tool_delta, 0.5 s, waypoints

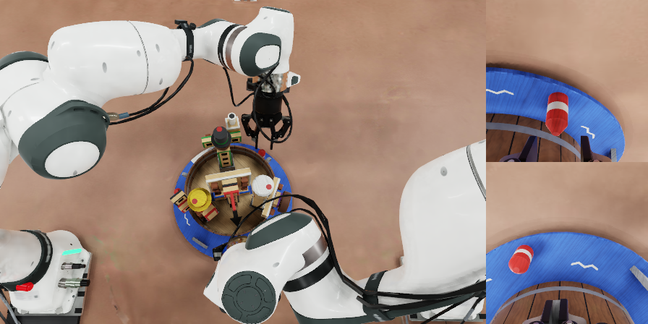R -10 738 38, -5 97 24, -98 0 -18, 9. L 58 765 314, -3 82 -58, 100 -1 -6, 40. Camera 849, 0 95 32, 100 0 0

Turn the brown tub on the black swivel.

R500500500500500500491 L507497494503502504501
